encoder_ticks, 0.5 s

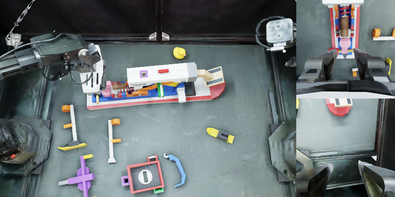R joints -58 -28 17 0 89 -56, 207 -332 286, 19 9 -98, 98 -2 19, 39. L joints 34 0 21 0 69 -152, 192 180 126, 0 -1 -100, -99 -10 0, 34. Camera -127 -7 849, 35 5 -94, 3 -100 -4
1393,1726,2238,2050,3059,1410,39,2439,2045,2285,2048,2829,318,34

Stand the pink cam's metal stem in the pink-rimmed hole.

1393,1726,2238,2050,3059,1410,39,2440,2060,2299,2050,2800,312,35
